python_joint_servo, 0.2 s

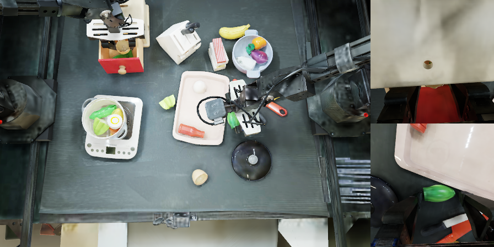R joints 4 4 46 6 27 -13, -33 -159 12, -6 21 -98, 98 22 -2, 61. L joints 28 9 27 8 52 -69, 182 168 56, 11 1 -99, 2 -100 -1, 37. Camera -230 -19 806, 22 1 -97, -2 -100 -1
right.servo_j([0.062, 0.061, 0.806, 0.106, 0.469, -0.227])
right.gripper.move(0.061)
left.servo_j([0.490, 0.164, 0.469, 0.143, 0.899, -1.198])
left.gripper.move(0.037)

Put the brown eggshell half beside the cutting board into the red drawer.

right.servo_j([0.061, 0.077, 0.806, 0.107, 0.472, -0.228])
right.gripper.move(0.056)
left.servo_j([0.491, 0.164, 0.468, 0.143, 0.901, -1.198])
left.gripper.move(0.052)
